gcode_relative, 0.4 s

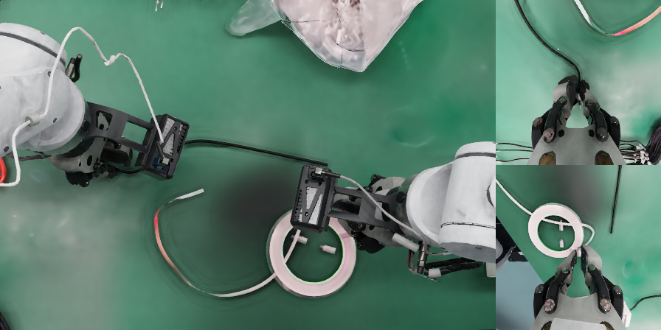R 265 -58 48, 8 28 -96, 97 -24 1, 7. L 336 237 13, -10 -31 -95, -96 29 0, 3. Camera 155 189 866, 21 -15 -97, -2 -99 15

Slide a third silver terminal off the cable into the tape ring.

T1 G91 G1 X-29.1 Y11.2 Z-6.9 A0.1 B0.0 C-2.5 S0.0
T2 G91 G1 X0.0 Y0.0 Z0.0 A0.0 B0.0 C0.0 S0.0
